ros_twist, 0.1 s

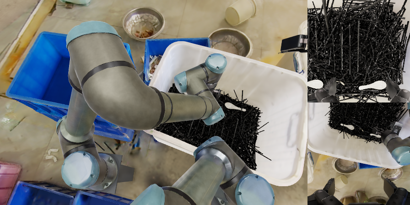R 376 -333 1033, 48 2 -88, -2 100 1, 87. L 423 -152 574, 0 0 -100, 24 97 0, 88. Camera 17 -13 1463, 36 11 -93, 13 -99 -7

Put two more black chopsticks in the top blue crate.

right_twist: {linear: {x: 0.000, y: 0.000, z: 0.000}, angular: {x: 0.00, y: 0.00, z: 0.00}}
right_gripper: {position: 0.087}
left_twist: {linear: {x: -0.038, y: -0.052, z: -0.289}, angular: {x: 0.00, y: 0.00, z: 0.00}}
left_gripper: {position: 0.088}
